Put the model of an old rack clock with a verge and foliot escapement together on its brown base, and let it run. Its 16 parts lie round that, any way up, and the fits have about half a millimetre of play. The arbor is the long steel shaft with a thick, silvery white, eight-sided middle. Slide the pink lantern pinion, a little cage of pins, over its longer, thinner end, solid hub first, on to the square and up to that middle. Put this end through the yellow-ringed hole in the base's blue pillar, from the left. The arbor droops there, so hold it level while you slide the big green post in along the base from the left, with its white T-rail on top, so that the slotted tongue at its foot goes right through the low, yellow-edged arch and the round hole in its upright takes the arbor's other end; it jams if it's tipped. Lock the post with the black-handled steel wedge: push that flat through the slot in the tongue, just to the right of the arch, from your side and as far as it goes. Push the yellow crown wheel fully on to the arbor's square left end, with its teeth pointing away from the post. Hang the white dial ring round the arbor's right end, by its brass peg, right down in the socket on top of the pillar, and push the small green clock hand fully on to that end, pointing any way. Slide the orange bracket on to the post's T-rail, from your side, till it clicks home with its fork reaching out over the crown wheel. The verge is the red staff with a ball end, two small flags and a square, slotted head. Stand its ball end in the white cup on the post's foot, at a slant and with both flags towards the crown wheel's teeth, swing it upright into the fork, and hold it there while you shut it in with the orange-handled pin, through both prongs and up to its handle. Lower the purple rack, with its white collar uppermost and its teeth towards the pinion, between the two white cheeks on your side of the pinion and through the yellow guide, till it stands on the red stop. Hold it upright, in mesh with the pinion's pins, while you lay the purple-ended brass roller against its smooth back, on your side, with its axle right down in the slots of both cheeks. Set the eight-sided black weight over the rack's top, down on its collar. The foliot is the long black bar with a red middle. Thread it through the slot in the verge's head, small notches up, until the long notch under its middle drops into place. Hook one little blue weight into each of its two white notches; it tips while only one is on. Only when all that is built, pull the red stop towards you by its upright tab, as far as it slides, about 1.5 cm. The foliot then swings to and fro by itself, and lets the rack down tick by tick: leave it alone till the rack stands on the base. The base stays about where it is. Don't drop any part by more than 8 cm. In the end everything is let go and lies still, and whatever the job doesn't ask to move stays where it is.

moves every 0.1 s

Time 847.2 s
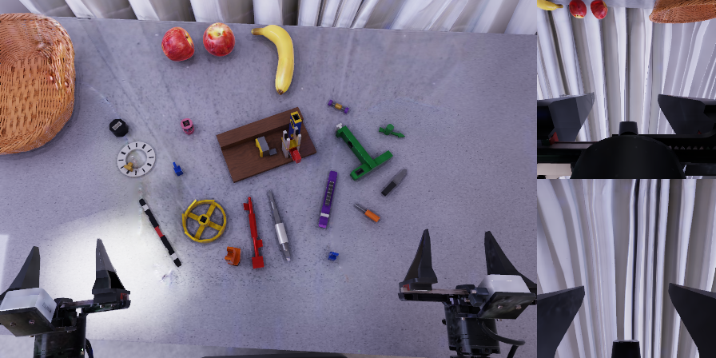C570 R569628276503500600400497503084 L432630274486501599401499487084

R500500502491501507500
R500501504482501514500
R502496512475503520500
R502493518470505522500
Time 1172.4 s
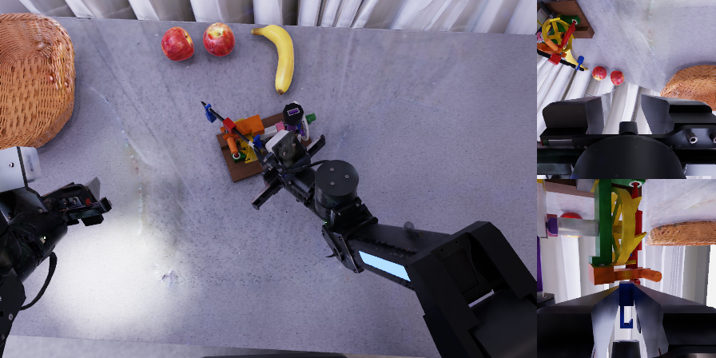C570 R498654323431523569429501429014 L434632296507565576404524488038

L489514457528516519500
L494517463526513520500
L496520471519508516500
L496521477513504512500
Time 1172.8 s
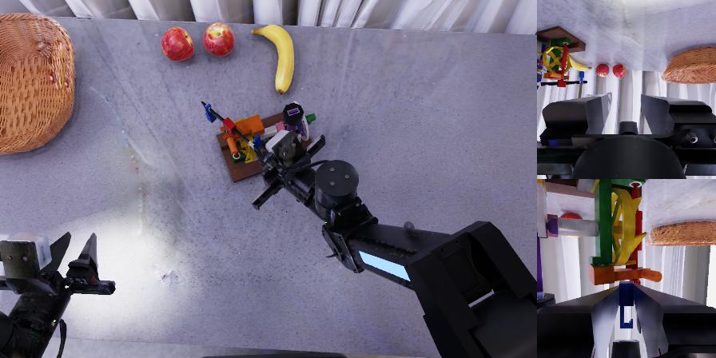C570 R498654323431523569429501429014 L429645278505545589400503504038

L498508489508502507500
L502496499506503504500
L503489503505503503500
L503490503505503502500
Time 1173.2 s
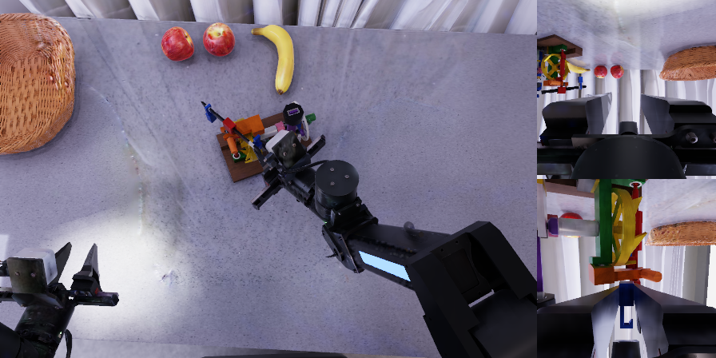C570 R498654323431523569429501429014 L429648276503543590400500504038

L503491502504503501500
L503491502504503501500
L502493502503502501500
L501495502
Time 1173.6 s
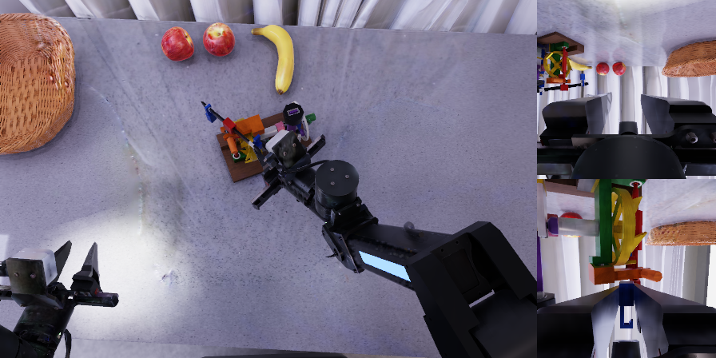C570 R498654323431523569429501429014 L429646276505540591400499506038

L501497501
L501498500
hold
hold
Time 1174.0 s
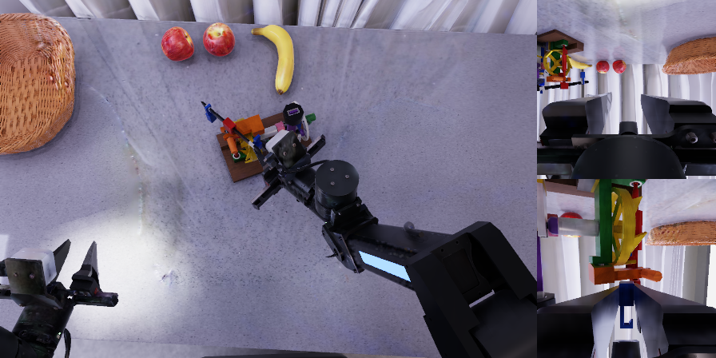C570 R498654323431523569429501429014 L429645277505539592400498506038

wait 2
R499500498499500500490
R498500497498501499490
R496499496
R495499496
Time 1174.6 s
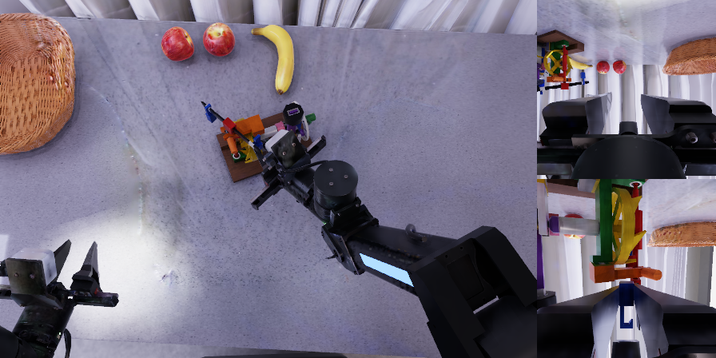C570 R498653323433524570428500430014 L429645277505540592400498506038

R495500496
R496501496
R497501497
R497500498
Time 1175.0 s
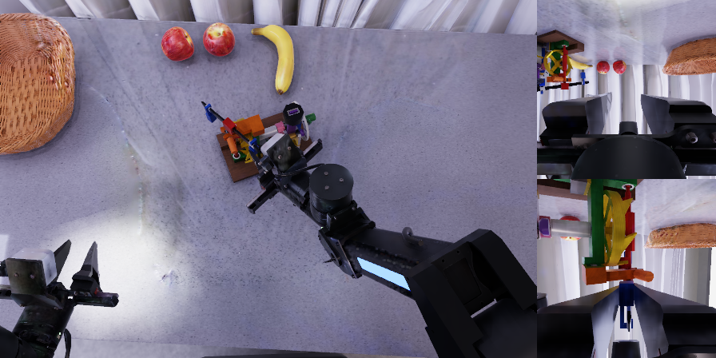C570 R496654321432525569429500430014 L429645277505540592400498506038

R498498499
R499498500
hold
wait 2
R499502500
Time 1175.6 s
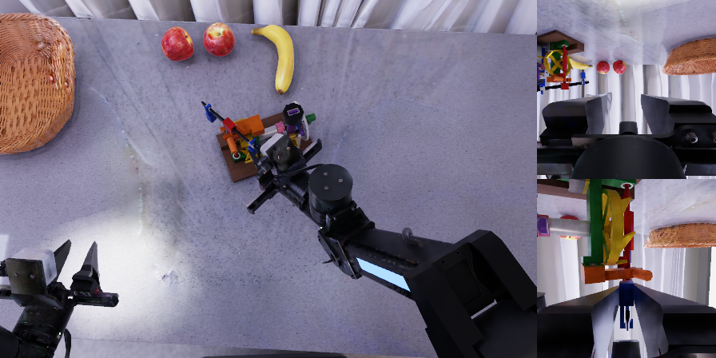C570 R496653321432525569429500430014 L429645277505540592400498506038

R499504500
R499506499
R500508499
R500509499
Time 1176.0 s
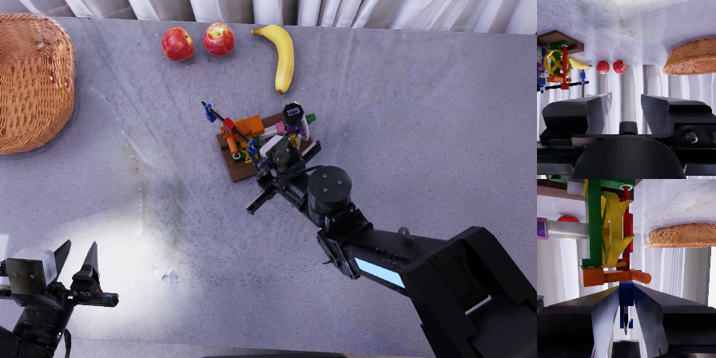C570 R496654321432524569429500430014 L429645277505540592400498506038

R501510499
R501509499
R501509499
R502509499
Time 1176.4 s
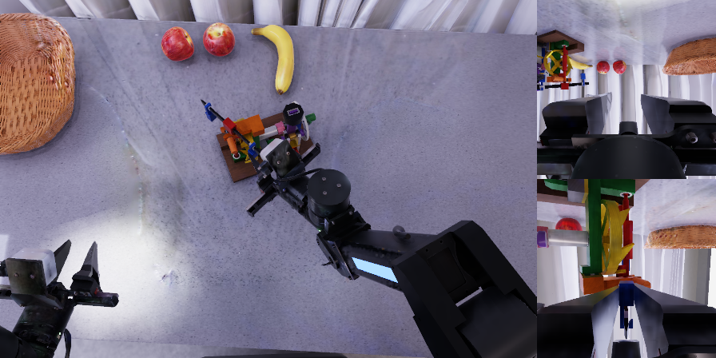C570 R496656321432524569429500430014 L429645277505540592400498506038

R502509499
R502507499
R501505500
R501504500
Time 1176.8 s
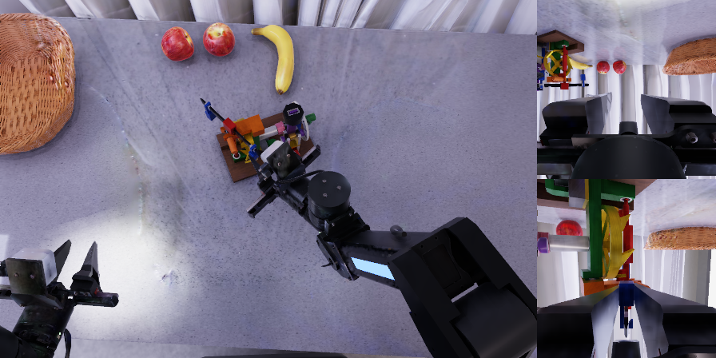C570 R496658320432524569429500430014 L429645277505540592400498506038

R501504500
R501504500
R501504500
R501503499
R501502500
hold
